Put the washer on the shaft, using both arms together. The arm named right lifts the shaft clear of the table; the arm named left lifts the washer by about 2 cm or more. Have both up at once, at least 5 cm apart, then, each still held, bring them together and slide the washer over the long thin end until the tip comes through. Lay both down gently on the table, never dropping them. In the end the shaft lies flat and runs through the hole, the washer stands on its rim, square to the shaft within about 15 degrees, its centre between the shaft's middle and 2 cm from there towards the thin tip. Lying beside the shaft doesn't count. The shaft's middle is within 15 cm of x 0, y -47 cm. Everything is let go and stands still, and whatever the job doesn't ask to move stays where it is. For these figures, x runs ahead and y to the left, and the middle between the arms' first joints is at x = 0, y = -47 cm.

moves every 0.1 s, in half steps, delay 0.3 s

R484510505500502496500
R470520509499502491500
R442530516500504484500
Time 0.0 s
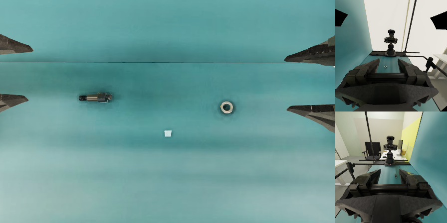C573 R539624297400496503503496600063 L455620300600492501501501400062

R422532522499506479500
R401544530498508473500
R389554532497508469500
R382560537497508464500
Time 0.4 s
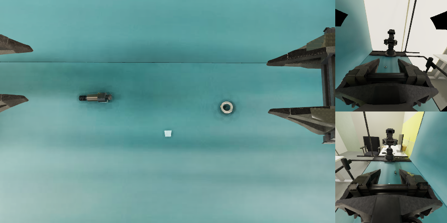C573 R533631299400506504504495600063 L455620300600492501501501400062

R381562535498508462500
R382562534497508460500
R384562533496506458500
R387564533495506454500
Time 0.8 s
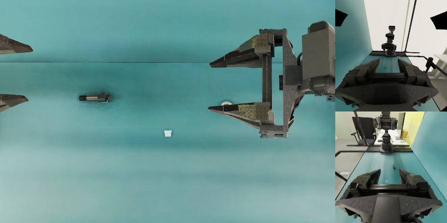C573 R513645304405530508506494600063 L455620300600492501501501400062

R388566535494506452500
R393566532494504448500
R398568532492504444500
R412564528491502442500
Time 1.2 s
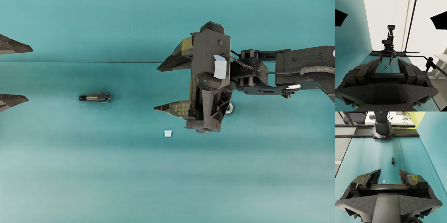C573 R493661308419558510507494600063 L455620300600492501501501400062

R424556525491502442500
R441540519492500449500
R455528515493500453500
R470508511494500466500
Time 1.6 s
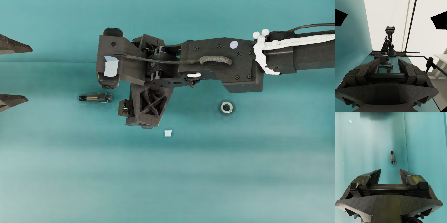C573 R477680313448585507506496600063 L455620300600492501501501400062

R477492509494500475500
R483476510497500488500
R486468508499500494500
R486458508
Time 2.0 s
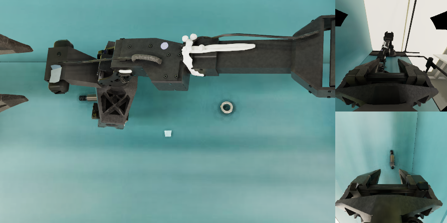C573 R471693314478598503505498600063 L455620300600492501501501400062

R486452508500502507500
R489452509501502509500
R487450510502502511500
R487450510502502511500
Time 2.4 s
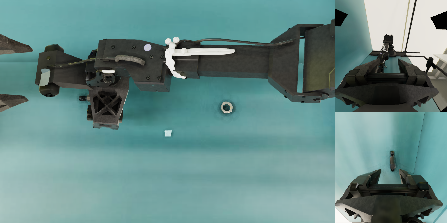C573 R470696314487599501504499600063 L455620300600492501501501400062

R489450509501502509500
R488452507501502509500
R490456506501500509500
R494468501501500506500
R496480500
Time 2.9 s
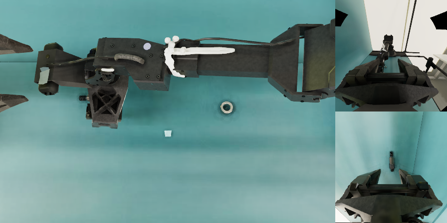C573 R470695315486599501505499600063 L455620300600492501501501400062

R498492497
hold
hold
hold
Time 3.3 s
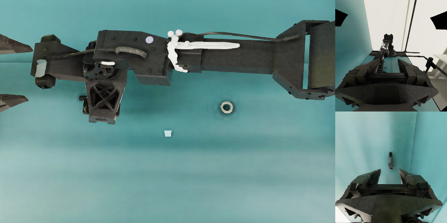C573 R469690315483599502505499600063 L455620300600492501501501400062

hold
R492512502500496504488
R487520506500492507488
R487532506499492505493
R494536506498494501500
R501542506499498498487
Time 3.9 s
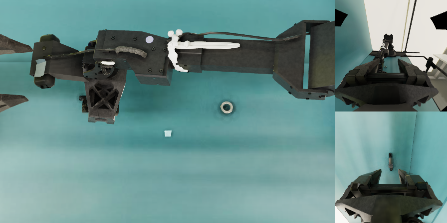C573 R467690315481598502504499600056 L455620300600492501501501400062

R504550507500500496487
R508556505499500494493
R509560504498500492500
R509560504499500491500
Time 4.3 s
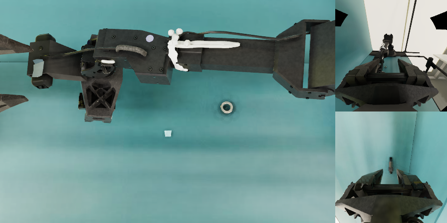C573 R464690316476597501500499600043 L455620300600492501501501400062

R509556504499500491500
R511548503498500492500
R508542502498500492500
R509538504498500492500
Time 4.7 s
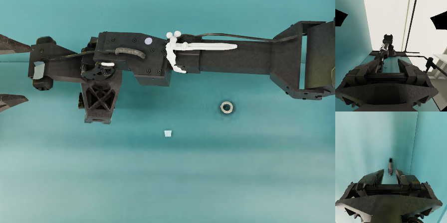C573 R464693316476597501500499600040 L455620300600492501501501400062

R509538504499500494500
R508536502499500494500
R508528505
R507520503
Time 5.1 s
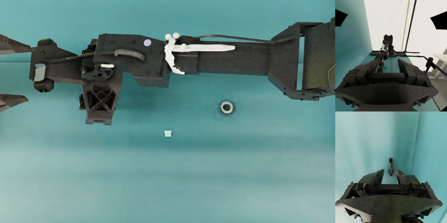C573 R464694316477597501500499600040 L455620300600492501501501400062

R505510501
R502504499
hold
hold
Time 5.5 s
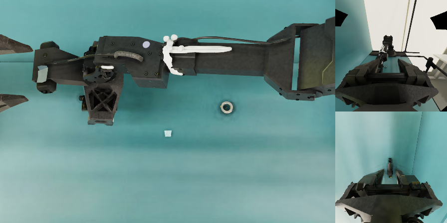C573 R465698316479598501500499600040 L455620300600492501501501400062

R502502499500500500461
R502502499500500500461
R500500500500500500476
R502500499500500500482
R500500500500500500482
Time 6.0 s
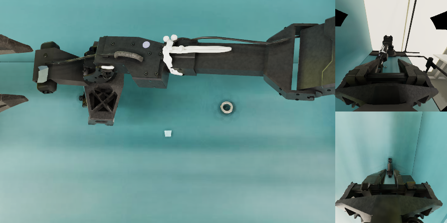C573 R465698316479598500500500600023 L455620300600492501501501400062

R500500500500500500482
R504482495500502504490
R505464492501502509490
R524442469502500515490
R538422447502500522490
R556416415503494528490
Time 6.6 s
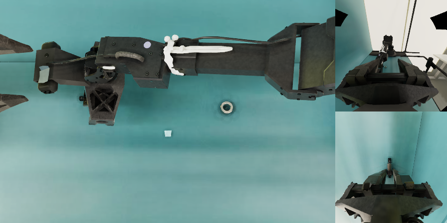C573 R466698316478598501500499600020 L455620300600492501501501400062

R572426391501490529490
R584448379501484525490
R588462379499482522490
R589476385498480520490 L515510502500498504500
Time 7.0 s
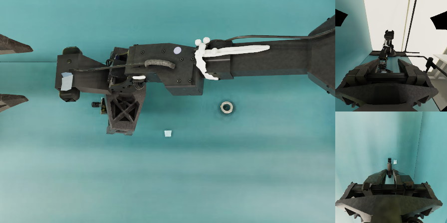C573 R475690308469595501500499600020 L455620300600492501501501400062

R590484387497478518490 L534520505500498512500
R589492385496476516490 L565536510501498521500
R590496382498474515490 L585538514501496525500
R584500391497474514490 L607550519501494532500
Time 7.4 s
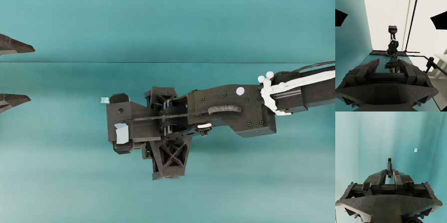C573 R491686287459591496488498599020 L456622300600495501501501400062

R576502402497474511490 L622558520499494538500
R560502426497480507490 L629566520499496545500
R548504440497484507490 L630570522498496548500
R531502458496490505490 L627570521498496550500
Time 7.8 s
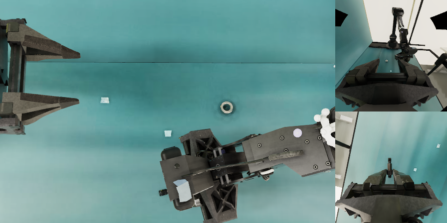C573 R507686268453587488473499596020 L472633302599515504504501400062

R519500470498492504490 L626570522496496551500
R511500484 L620572521496498556500
R504498491 L617572520496498559500
R500498493 L606568517495498561500
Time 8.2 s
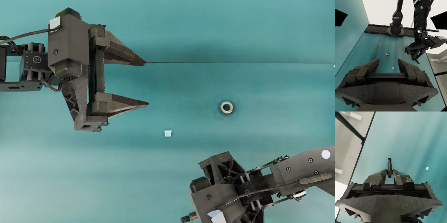C573 R515687259452586482464499593020 L494649306588547506506501400062

R500498493 L596564516496498563500
R500498493 L580558512496498563500
R500498493 L567550513496500563500
R499498494 L548536510495500557500
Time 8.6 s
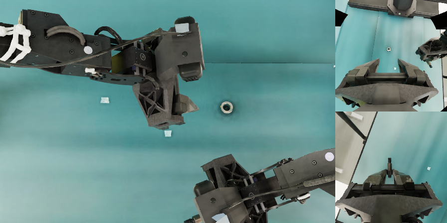C573 R516687258452586482463499593020 L514668310562578504507500400062

L535522507495500550500
L523504507497500537500
L515492502498500527500
L511476503499500514500
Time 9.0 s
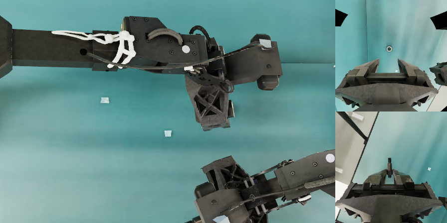C573 R516687257452585481463499593020 L524685312524597501507500400062

L510468501500500507500
L511458503
L510452501
L510452501502500492500
